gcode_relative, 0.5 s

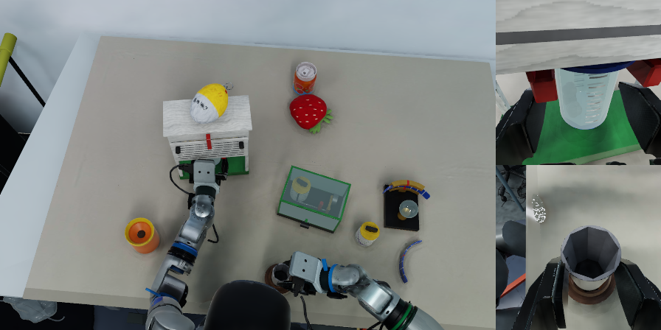R 172 -59 87, 13 78 -62, 99 -17 0, 40. L 463 135 74, 99 0 -16, 0 -100 0, 61. Camera -34 12 1058, 44 3 -90, 7 -100 1

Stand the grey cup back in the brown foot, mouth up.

T1 G91 G1 X0.2 Y-0.3 Z-11.4 A0.0 B0.0 C0.0 S29.7
T2 G91 G1 X0.0 Y0.0 Z0.0 A0.0 B0.0 C0.0 S61.7
